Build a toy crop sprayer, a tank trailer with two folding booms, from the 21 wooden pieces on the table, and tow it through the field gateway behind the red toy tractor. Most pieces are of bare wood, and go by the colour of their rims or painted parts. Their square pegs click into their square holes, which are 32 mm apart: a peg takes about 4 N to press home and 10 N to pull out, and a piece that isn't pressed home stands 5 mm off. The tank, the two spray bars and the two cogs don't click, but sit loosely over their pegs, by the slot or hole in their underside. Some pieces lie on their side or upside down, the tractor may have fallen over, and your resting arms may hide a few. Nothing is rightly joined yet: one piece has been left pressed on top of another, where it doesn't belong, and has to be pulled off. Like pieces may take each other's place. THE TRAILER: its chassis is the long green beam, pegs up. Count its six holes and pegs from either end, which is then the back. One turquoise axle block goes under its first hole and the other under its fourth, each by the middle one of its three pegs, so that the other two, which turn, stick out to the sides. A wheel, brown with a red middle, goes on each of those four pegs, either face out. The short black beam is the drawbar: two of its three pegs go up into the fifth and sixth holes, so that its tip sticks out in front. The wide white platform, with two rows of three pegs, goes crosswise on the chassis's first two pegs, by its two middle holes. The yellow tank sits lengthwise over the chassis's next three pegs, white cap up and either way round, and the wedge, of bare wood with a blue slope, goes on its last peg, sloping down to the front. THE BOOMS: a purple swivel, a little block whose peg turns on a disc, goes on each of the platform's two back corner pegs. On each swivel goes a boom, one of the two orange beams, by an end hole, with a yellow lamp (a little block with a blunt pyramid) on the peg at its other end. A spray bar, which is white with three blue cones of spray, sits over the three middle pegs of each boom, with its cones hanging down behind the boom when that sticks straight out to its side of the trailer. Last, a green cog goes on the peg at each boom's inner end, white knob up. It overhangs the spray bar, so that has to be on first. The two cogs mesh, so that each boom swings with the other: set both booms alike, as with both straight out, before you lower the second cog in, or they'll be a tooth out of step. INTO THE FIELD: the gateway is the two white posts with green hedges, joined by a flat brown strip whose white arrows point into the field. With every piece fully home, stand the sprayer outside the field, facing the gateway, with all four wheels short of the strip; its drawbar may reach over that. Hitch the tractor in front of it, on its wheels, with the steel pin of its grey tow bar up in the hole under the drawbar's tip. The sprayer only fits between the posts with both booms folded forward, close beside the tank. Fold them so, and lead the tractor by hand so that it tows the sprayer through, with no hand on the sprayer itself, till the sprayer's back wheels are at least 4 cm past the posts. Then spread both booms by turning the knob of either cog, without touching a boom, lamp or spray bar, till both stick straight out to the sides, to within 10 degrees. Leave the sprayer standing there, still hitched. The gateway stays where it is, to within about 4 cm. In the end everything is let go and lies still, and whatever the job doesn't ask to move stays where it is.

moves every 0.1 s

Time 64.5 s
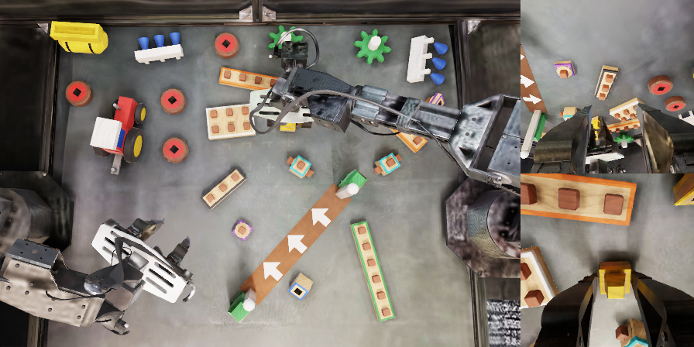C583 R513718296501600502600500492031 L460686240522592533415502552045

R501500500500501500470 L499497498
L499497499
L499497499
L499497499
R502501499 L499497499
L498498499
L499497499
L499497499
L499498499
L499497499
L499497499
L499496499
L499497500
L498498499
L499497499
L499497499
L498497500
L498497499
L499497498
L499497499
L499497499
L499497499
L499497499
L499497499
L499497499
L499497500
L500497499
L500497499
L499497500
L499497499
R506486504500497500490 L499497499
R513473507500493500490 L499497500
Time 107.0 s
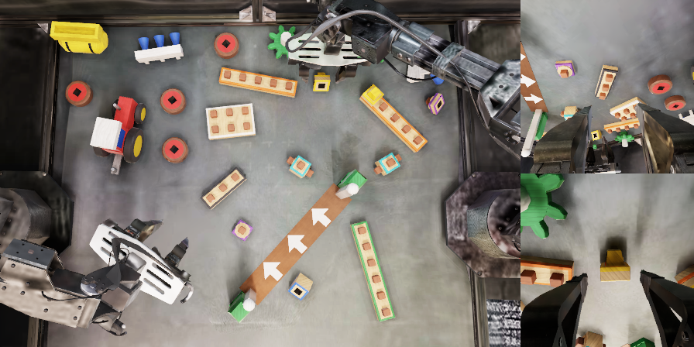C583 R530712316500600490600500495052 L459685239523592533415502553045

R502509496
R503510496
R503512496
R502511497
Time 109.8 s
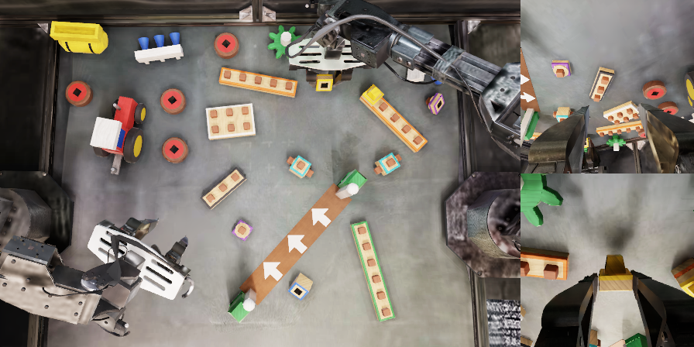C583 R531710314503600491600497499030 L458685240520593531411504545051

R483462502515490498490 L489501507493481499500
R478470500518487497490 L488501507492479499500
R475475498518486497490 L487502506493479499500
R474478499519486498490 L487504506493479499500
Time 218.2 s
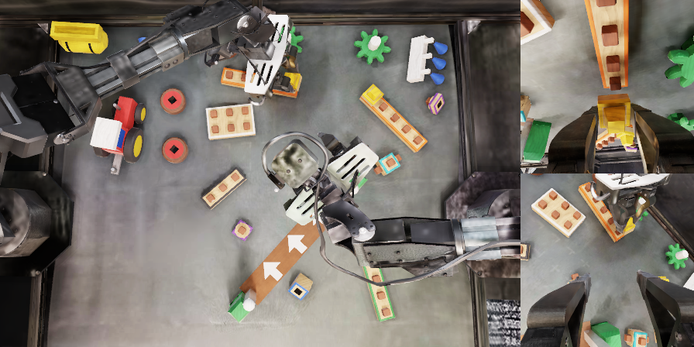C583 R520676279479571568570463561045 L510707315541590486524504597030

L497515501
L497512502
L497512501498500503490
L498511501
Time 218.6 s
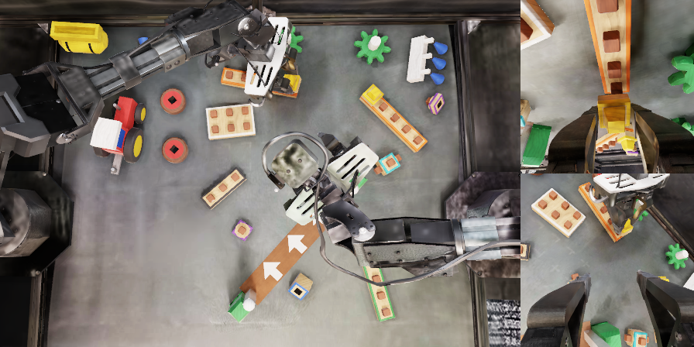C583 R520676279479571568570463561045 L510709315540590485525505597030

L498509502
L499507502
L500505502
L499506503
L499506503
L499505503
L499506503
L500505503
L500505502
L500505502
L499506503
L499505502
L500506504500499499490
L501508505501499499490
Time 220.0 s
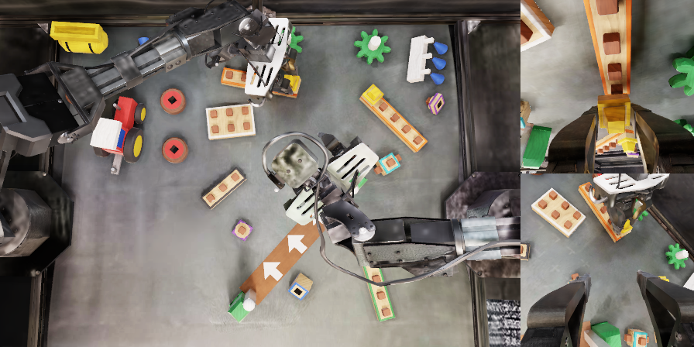C583 R520676279479571568570463561045 L510710315540590486524504597030

L500509505
L498510505500499500490
L498509503
L496511502
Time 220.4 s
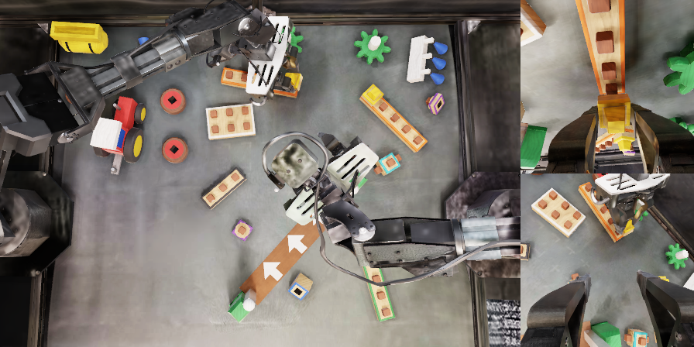C583 R520676279479571568570463561045 L511710316542590487523503597030

L497511501
L497510501
L497510501
L496510502
L497509501
L496510501
L497509500
L497508501
L497509500
L498508502
L497508501
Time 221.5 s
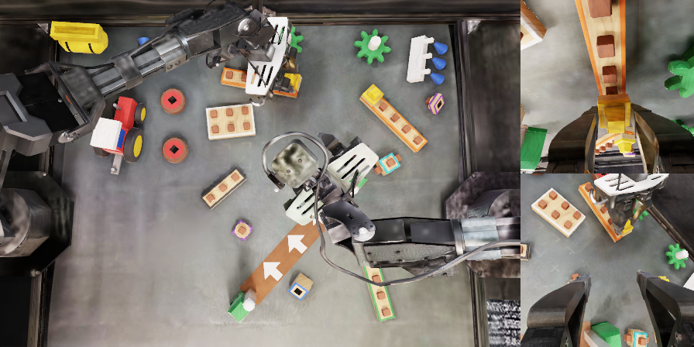C583 R520676279479571568570463561045 L511711316541590487523503597030

L497509501
L498507501
L499506500
L499506500
L499506501
L499506500
L498506501
L499506500
L498504501
L498506500
L498506501
L499505501
L499504502
L499505501
L498505500
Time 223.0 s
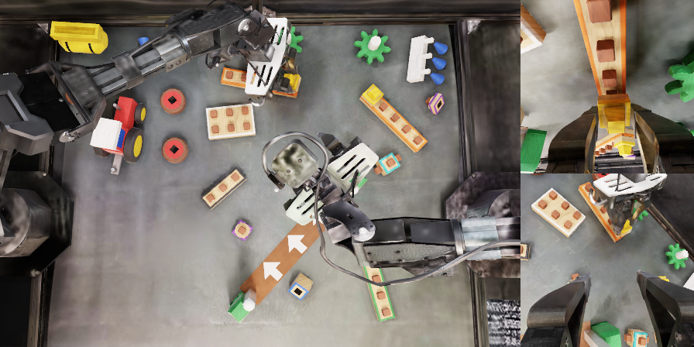C583 R520676279479571568570463561045 L510711317541590487523504597030

L499503500
L499505501
L500502500
L499504500
L499503501
L500504500
L499503500
L498504501
L499503500
L499504501
L499503501
L499502500
L500497502501500499490
L501491504
L501492503
L501493503
L503493500
L504491498502501499490
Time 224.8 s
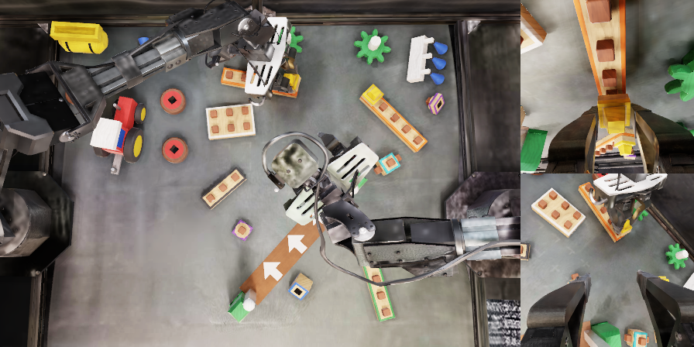C583 R520676279479571568570463561045 L510711317541590486524504597030

L503492498
L503492498
L504491498
L503492498
L504491498
L503491498
L503493497
L504491498
L503491498
L504492498
L504492498
L504491497
L504491497
L503492497
L504491498
L503489498
L503488497
L504488498
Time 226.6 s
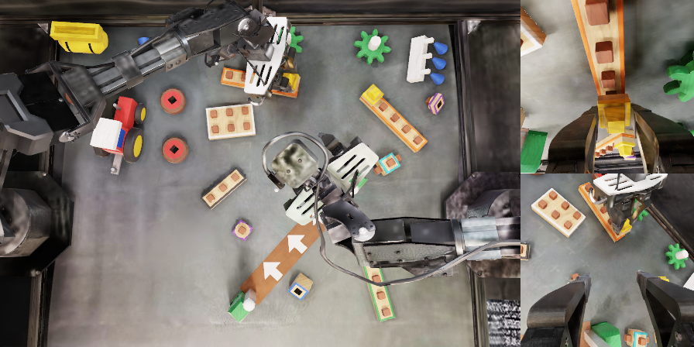C583 R520676279479571568570463561045 L510711317540591487524503597030

L503488499
L505488496
L507489494500501498490
L506489494
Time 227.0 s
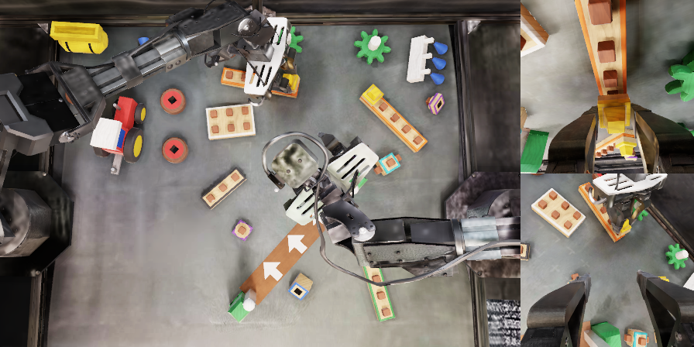C583 R520676279479571568570463561045 L510711316540591487524504597030

L505489496
L506487498501501497490
L505488498
L505489499
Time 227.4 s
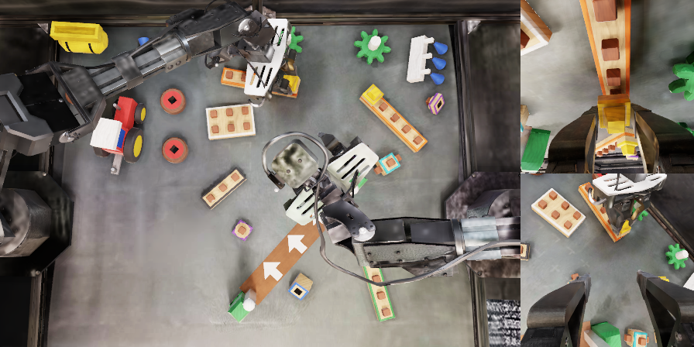C583 R520676279479571568570463561045 L510711316540591485524505597030

L505489499
L505489500
L505489499
L506489499502501498490
L505489500502501498490
L504490500
L506488499
L505490498
L504490500
L504490498
L505490499
L505490499
L504490499
L505490498
L505491500
L505491501503500499490
L504493500
L505492499
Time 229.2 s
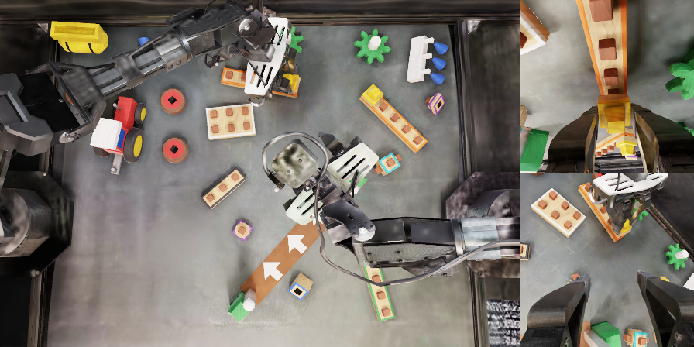C583 R520676279479571568570463561045 L510711316540591487524504597030

L505491499
L505491499
L504493499
L505491499
L505493498
L505492498
L506491498
L505492499
L504492498
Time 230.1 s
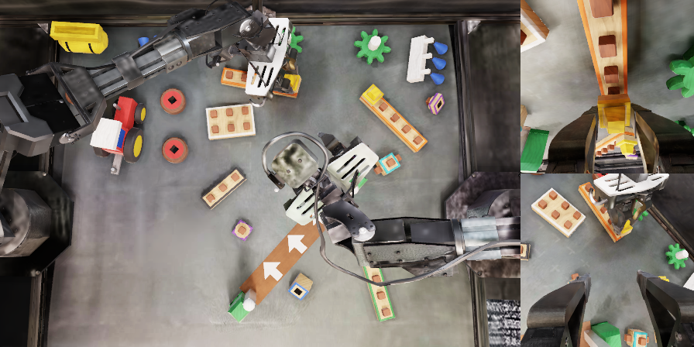C583 R520676279479571568570463561045 L510710316540591487524503597030

L503492499
L503493499
L504494500
L503492500
L503493500
L503493500
L503493500
L502494500
L502495501
L503494499
L503494500
L502496499
L502495499
L501496500
L502496500
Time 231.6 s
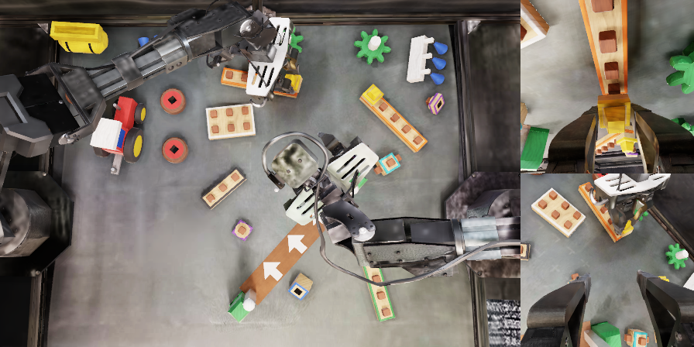C583 R520676279479571568570463561045 L511710316540591487524503597030

L502496500
L501497501
hold
L502497499
L501498500
hold
L500498500
L501498501
L501498500
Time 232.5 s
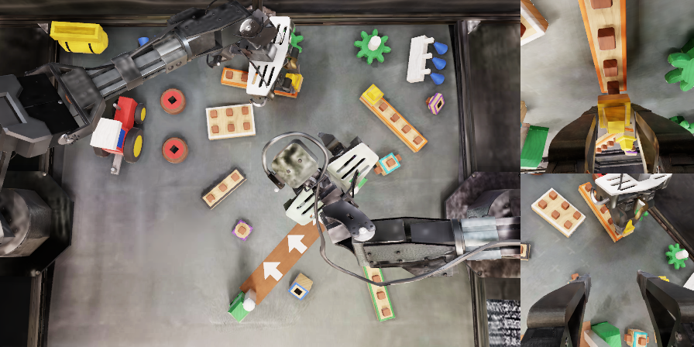C583 R520676279479571568570463561045 L511709316541591488524502597030

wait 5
L498503500
L496506501499500500490
L495507500498500501490
L492510500
L492513499497500502490
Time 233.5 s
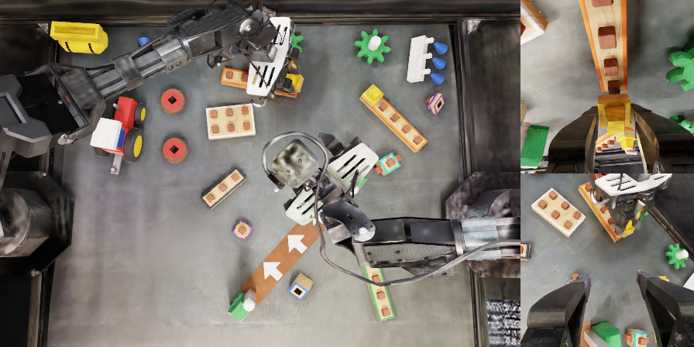C583 R520676279479571568570463561045 L511709316541590487525502597030

L492511501
L493509501
L494508503
L493510501
L494510501
L494509501
L495509501
L494509501
L493510501
L495508501
L493510501
L494509501
L493509502
L494508502
L495507501
L494508501
L495507501
L494508500
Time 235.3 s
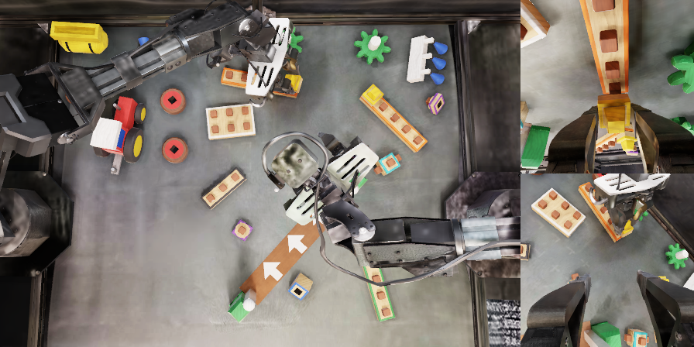C583 R520676279479571568570463561045 L511710315541590486525503597030

L495507502
L495506501
L496506501
L497505500
L497505501
L496506501
L497506501
L496507501
L496506502
L497506500
L496507500
L496506501
L496506501
L497505501
L496507502
L496509503500498501490
L496507504
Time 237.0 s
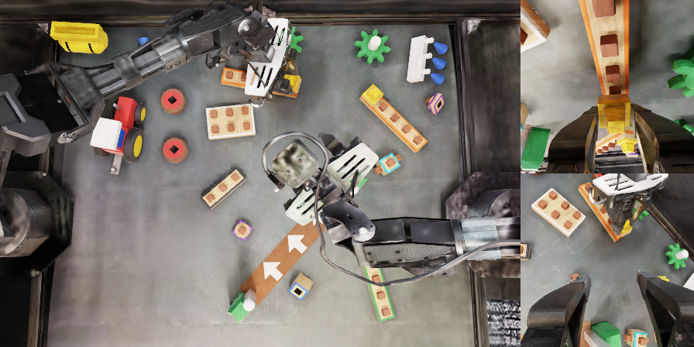C583 R520676279479571568570463561045 L510711316541590486524503597030

L495508502
L496506502
L497504502
L496504502
L496504502
L496505502
L497504501
L497504502
L497503502
L497503502
L496504502
L497504501
L497504502
L496504502
L497503502
L496504503
L497503502
L497504501
L497503502
L497504502
L497503503
L498497504
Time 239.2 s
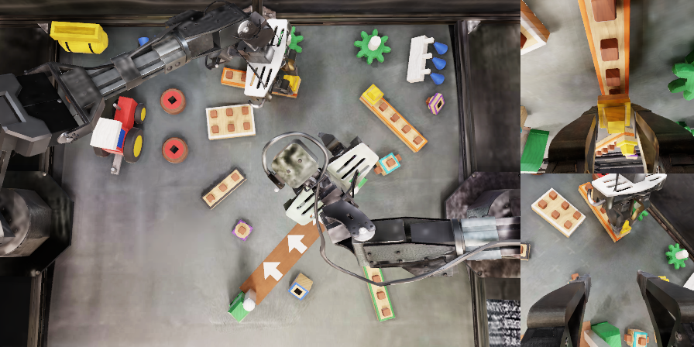C583 R520676279479571568570463561045 L510711316541590487524503597030

L499491505500499500490
L500493505
L500494505
L499498504
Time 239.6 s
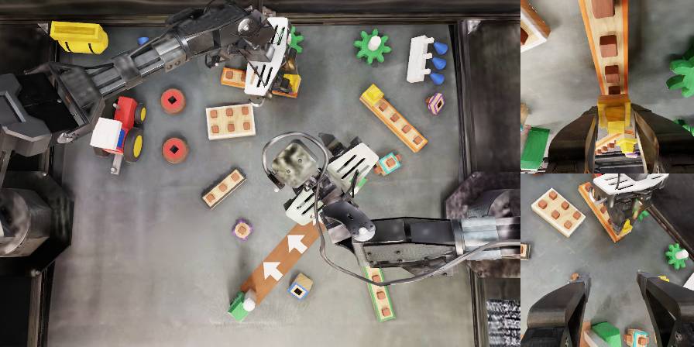C583 R520676279479571568570463561045 L510710316541590487524504597030

L500502504
L500501504
L498501504
L498500505
L498502503
L499500504
L498502503
L498501504
L498502503
L498501504
L499500504
L499500503
L499500504
L498501503
L498501504
L498502503
L499501504
L499501503
L498501503
L499501503
L498501503
L499500504
L499501503
L499501503
L498501502
L498502503
L498503503499500501490
L498505501
L499504503
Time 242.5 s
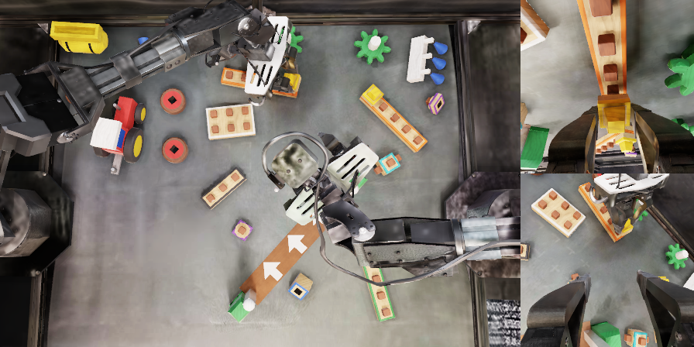C583 R520676279479571568570463561045 L510710316541590487524503597030

L499505503
L498505503
L498505503
L498507502
L499505502
L498507502
L499506502
L499505502
L499505503
L498507501
L498506503
L499504502
L499505501
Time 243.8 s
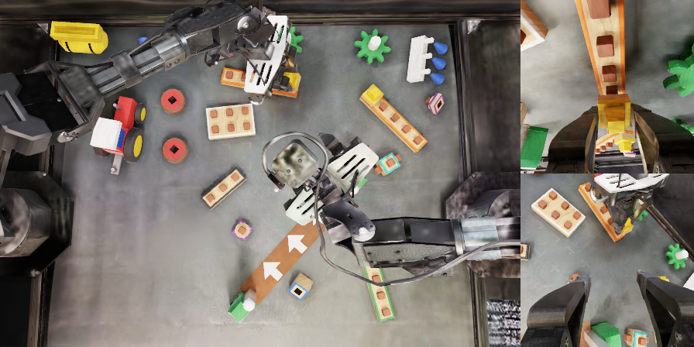C583 R520676279479571568570463561045 L510710317541590486524504597030

L499505500
L499505501
L499505501
L499504501
L499503501
L500503501
L499504501
L499505502
L500504500
L499505501
L499504500
L500504500
L500504500
L499503501
L499504500
L500505500
L500504501
L499505500
L499507498499501501490
L499508496
L500509495
L499509494499502501490
L498509494
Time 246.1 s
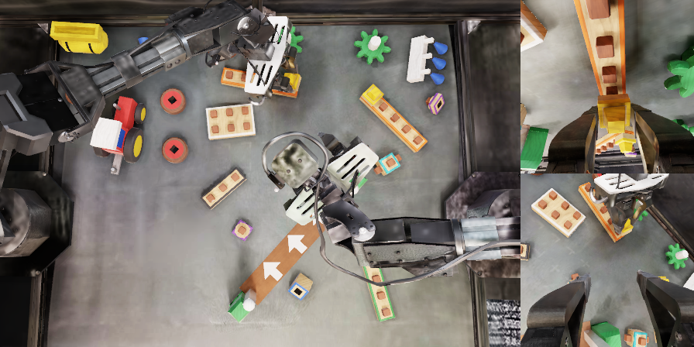C583 R520676279479571568570463561045 L510710316541590486525504597030

L498507496
L498509495
L497509496
L498508497
L499508496
L498507496
L498507496
L499506496
L498506497
L498508496
L498507497
L498507496
L498507497
L497507497
L498508496
L498507495
L498508496
L498508496
L498506496
L498508496
L499507496
L498508497
L498507497
L498507497
L499506496
L500495497500500500490
L500483500
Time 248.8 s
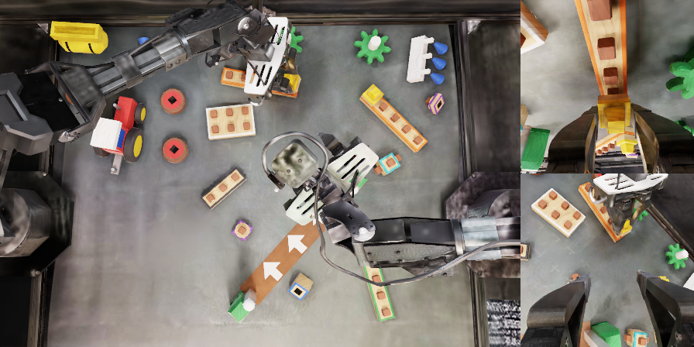C583 R520676279479571568570463561045 L510711316540590485525504597030

L500476500500500499490
L501470500
L502476501501499497490
L501485501
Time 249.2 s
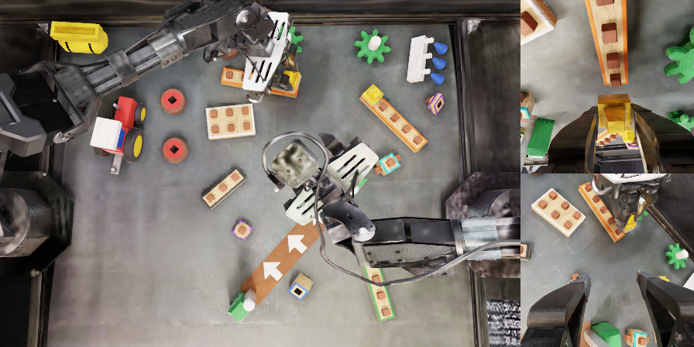C583 R520676279479571568570463561045 L510705316541590485526505597030

L501492500
L500494500
L500494500
L500494500
L500496500
L500494500
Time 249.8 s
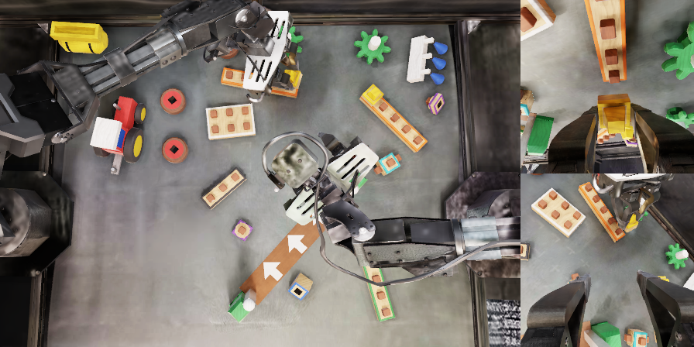C583 R520676279479571568570463561045 L510704316542590485526504597030

L499495501
L500496500
L500497499
L500497500
hold
L499498500
L500497500
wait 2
L499496501
L499498500
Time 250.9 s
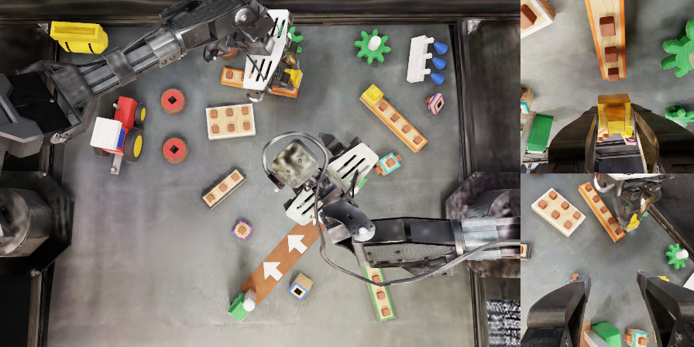C583 R520676279479571568570463561045 L510703316542590486525504597030

L500498500
hold
hold
hold
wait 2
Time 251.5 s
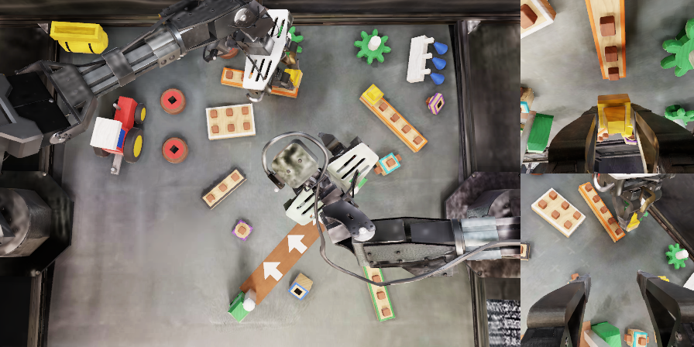C583 R520676279479571568570463561045 L510703316542590486525504597030

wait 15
L500506498500501501490
L499513498499500502490
L499516497499501503490
L499518497499500503490
L499522497499500503490
L499521498
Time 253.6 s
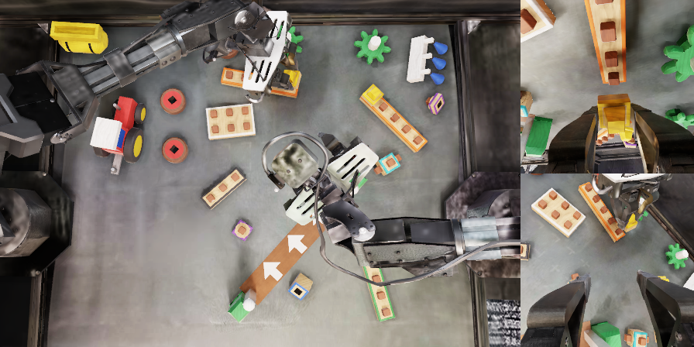C583 R520676279479571568570463561045 L510705316542590486525504597030

L499518497
L500519496499501503490
L500520497500501503490
L499522497499501503490
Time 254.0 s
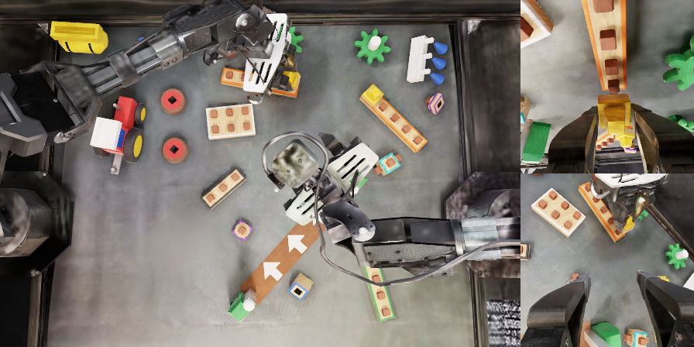C583 R520676279479571568570463561045 L510708316541590486524504597030

L500517496
L500516495499501503490
L500513496
L501513494
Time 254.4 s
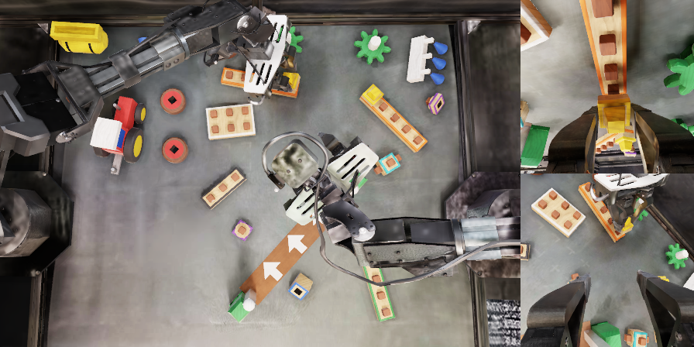C583 R520676279479571568570463561045 L510709316540591486524504597030

L501510496
L501510496
L501510496
L501507497
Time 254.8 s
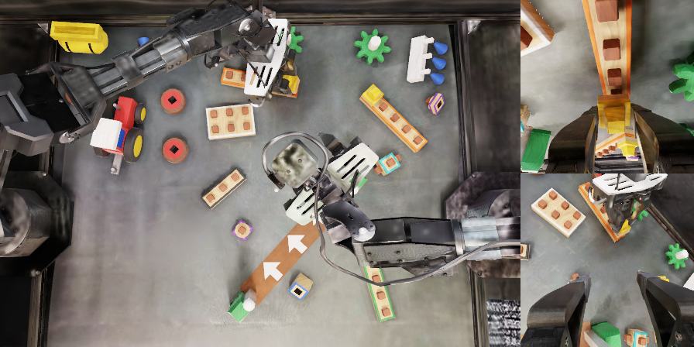C583 R520676279479571568570463561045 L510711315539591485524505597030

L501504499
L501503500
hold
hold
hold
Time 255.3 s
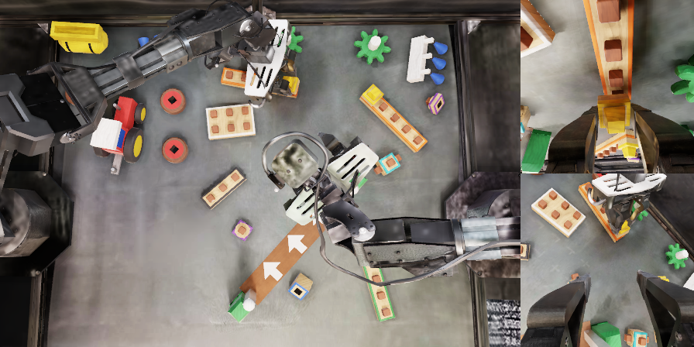C583 R520676279479571568570463561045 L510711315538591485524505597030

L503496502501500499490
L504488502502500498490
L504488501
L503491501
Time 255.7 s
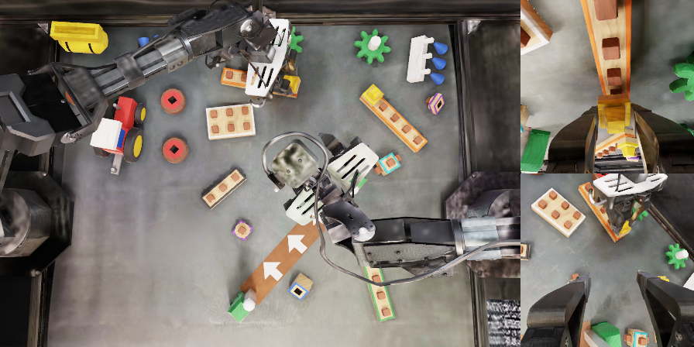C583 R520676279479571568570463561045 L510711315539591486524505597030

L501494503501500498490
L501495505501500497490
L500495505
L500494503
L499494502
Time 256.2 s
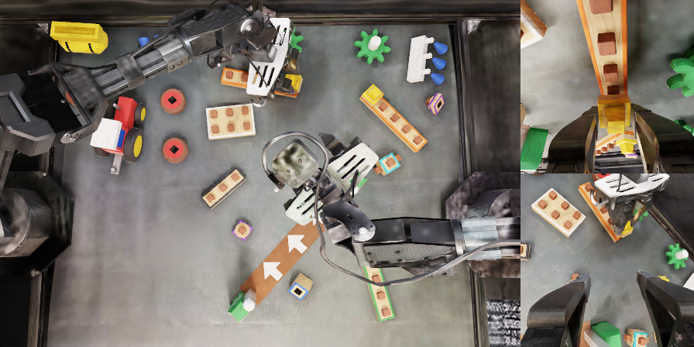C583 R520676279479571568570463561045 L511711316541590487524504597030

L497495503
L498496501
L498495501
L497497502
L497495502
L497495502
L498496502
L498495502
L498495502
L498495502
L498495502
L498495503
L498496501
L496497501
L494497502
L495496503
L496495503
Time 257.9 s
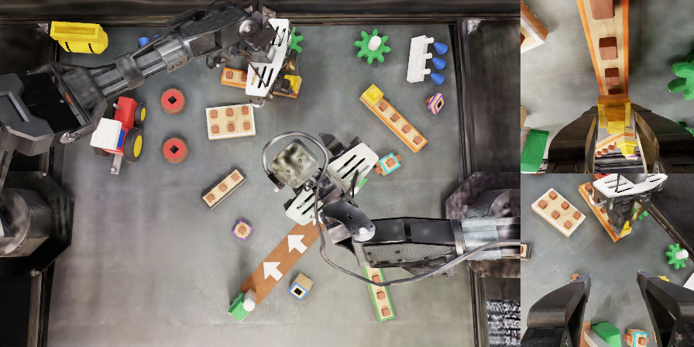C583 R520676279479571568570463561045 L511711316540590486524504597030

L496495503
L496496502
L497494502
L498494502
L497495503
L497494502
L497495503
L497494502
L497495503
L497495502
L497494502
L497494501
L497494503
L496495502
L498494502
L497494503
L497495502
L498494502
L497494502
L497498502500500500490
L496504502
L496506502
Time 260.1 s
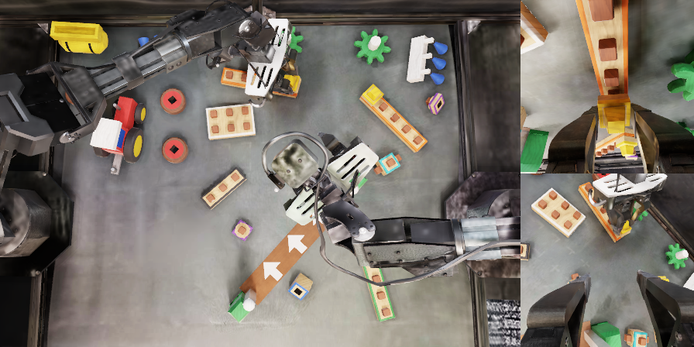C583 R520676279479571568570463561045 L511711316541590487524503597030

L496506503
L496506501
L497505499
L496505499
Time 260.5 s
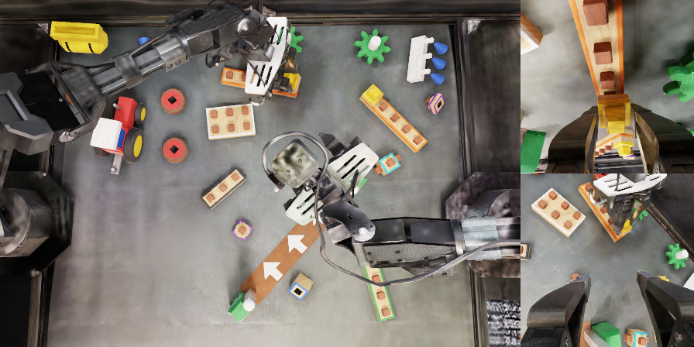C583 R520676279479571568570463561045 L510712317541590487524503597030

L496506499
L493513499500501504490
L488520501501502506490
L484527502501503508490
L483534500501503509490
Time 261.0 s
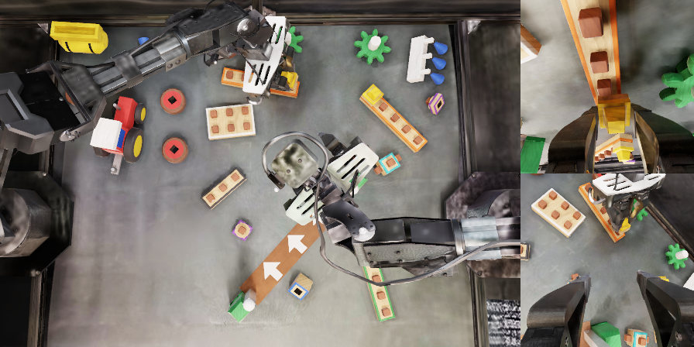C583 R520676279479571568570463561045 L509713318539591489524502597030

L484531498500503508490
L486528499500502507490
L486528499499502507490
L487528498499501507490
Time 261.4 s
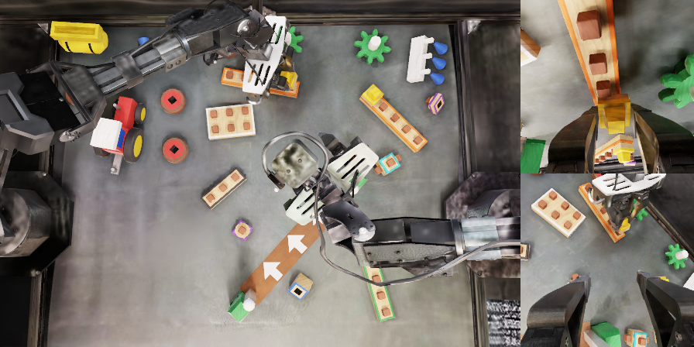C583 R520676279479570568570463561045 L509713318539592489525501597030

L486529498499502507490
L497511496498501501490
L506494496497499496490
L505497495497499497490
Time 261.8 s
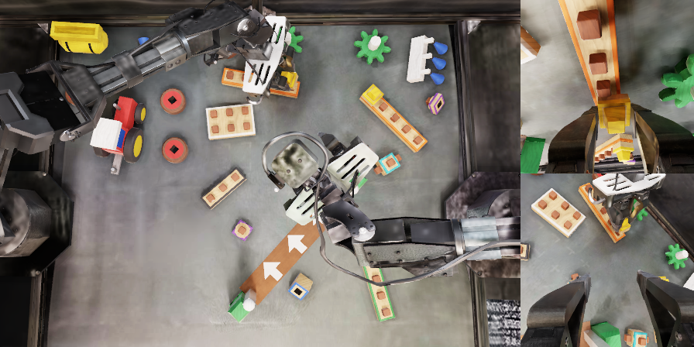C583 R520676279479570568570463561045 L509713318539591489525501597030

L502500496
L500500498
hold
L500502498
L500500498
L499501498
L499501498
hold
L499501498
hold
L499501499
L498501499
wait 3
L500500497
L499501498
hold
L499494498
L498487497499500500490
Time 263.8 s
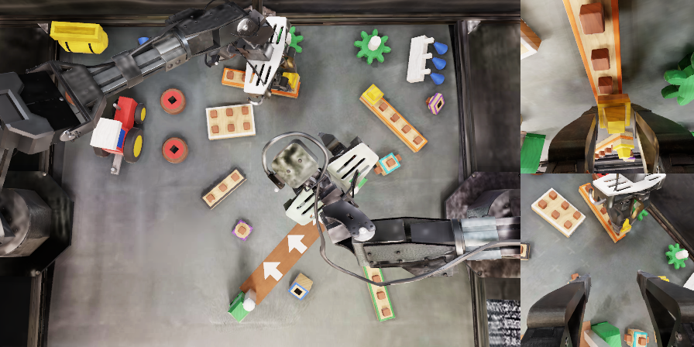C583 R520676279479571568570463561045 L510712318541590488524503597030

L499485497
L501484499
L502488499
L502489500
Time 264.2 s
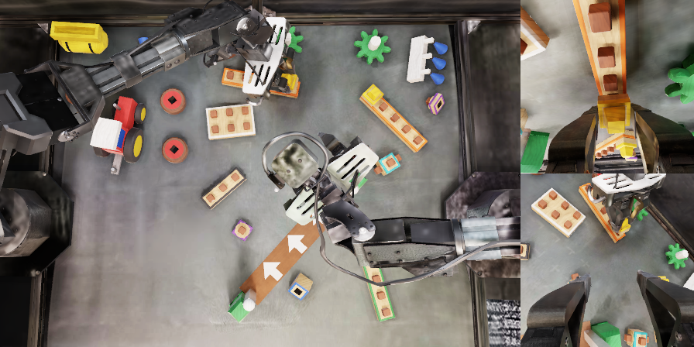C583 R520676279479571568570463561045 L509711317540591486525504597030

L501490502
L502488501
L502489502
L502489502
L502489502
L502489502
L502490501
L501490502
L501492502
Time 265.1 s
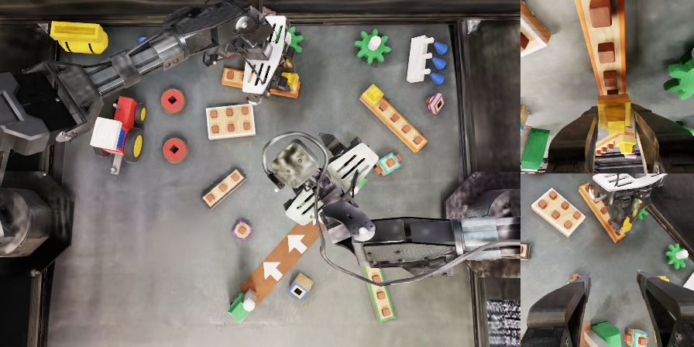C583 R520676279479571568570463561045 L509710317540591486524504597030

L501495502
L501496502
L501496501
L501496500
L501496501
L501496501
L501496501
L501496501
L501496501
L500496501
L501496501
L502495502
L501497501
L501495501
L501496501
L500496502
L501497500
L501496502
L501497501
L501495501
L501496501
L501497501
L501496500
L501497501
L503498499
L505498497
L506501495500500501490
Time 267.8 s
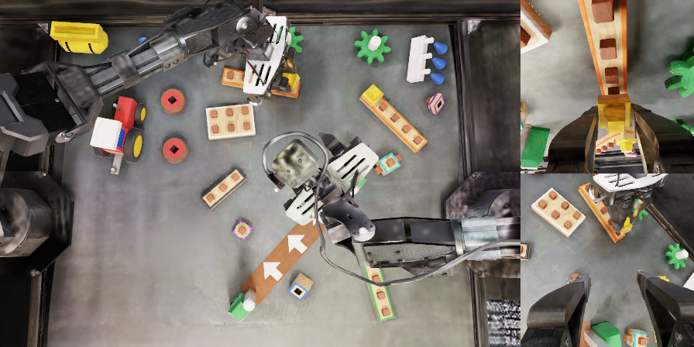C583 R520676279479571568570463561045 L510710316540590486524504597030

L506501497
L503503500
L500507501
L499507502
